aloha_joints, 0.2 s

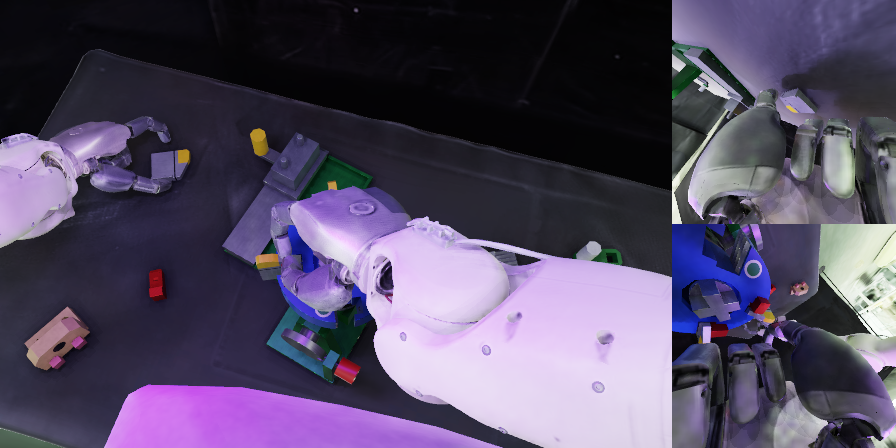R joints 137 -15 -46 117 -35 -23 -18, 363 104 252, -11 50 -86, -98 -22 0, 0, tips -36 -93 188, -35 -95 192, -21 -75 99, -2 -79 92, 15 -87 82. L joints 87 -45 -53 52 -38 -18 22, 544 375 19, 19 -47 -86, 93 37 0, 69, tips -57 59 200, -56 141 201, -20 75 102, 0 77 96, 19 83 84. Camera 187 3 796, 38 9 -92, 24 -97 0
[1.514, -0.794, -0.929, 0.910, -0.663, -0.317, 0.389, 0.72, -0.057, 0.059, 0.200, -0.056, 0.141, 0.201, -0.020, 0.075, 0.102, 0.000, 0.077, 0.096, 0.019, 0.083, 0.084, 2.389, -0.270, -0.808, 2.040, -0.608, -0.407, -0.306, 0.00, -0.036, -0.093, 0.188, -0.035, -0.095, 0.192, -0.021, -0.075, 0.099, -0.002, -0.079, 0.092, 0.015, -0.087, 0.082]

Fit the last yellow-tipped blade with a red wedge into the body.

[1.500, -0.785, -0.923, 0.898, -0.661, -0.317, 0.388, 0.75, -0.057, 0.059, 0.200, -0.056, 0.140, 0.201, -0.020, 0.075, 0.102, 0.000, 0.077, 0.095, 0.019, 0.083, 0.084, 2.389, -0.270, -0.808, 2.040, -0.608, -0.407, -0.306, 0.00, -0.036, -0.092, 0.188, -0.035, -0.095, 0.191, -0.021, -0.075, 0.099, -0.002, -0.079, 0.093, 0.015, -0.087, 0.082]
